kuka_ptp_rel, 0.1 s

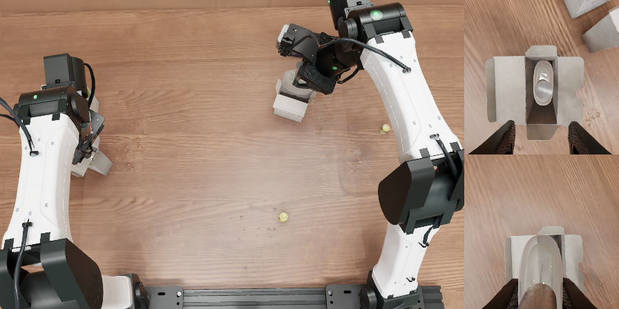R joints 11 120 119 -76 -23 -53, 436 -100 193, 17 40 -90, 92 -40 -1, 28. L joints 9 91 78 -66 -18 -53, 312 352 168, 14 32 -94, 90 -44 -1, 38. Camera 31 36 905, 32 1 -95, -1 -100 -1

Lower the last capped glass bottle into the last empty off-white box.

R: PTP_REL {A1 -0.12, A2 0.92, A3 1.37, A4 -0.69, A5 0.26, A6 -0.12}
R: GRIP(23.8)
L: GRIP(37.3)
